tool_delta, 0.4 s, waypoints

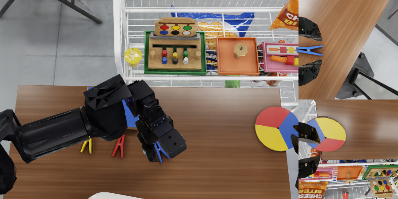R 409 956 210, -27 67 69, 0 -72 70, 30. L 44 982 152, 22 91 -36, -85 0 -52, 46. Camera 1070, 0 95 31, 100 0 0

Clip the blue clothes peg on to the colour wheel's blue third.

R469479478471509484499 L500500500500500500501
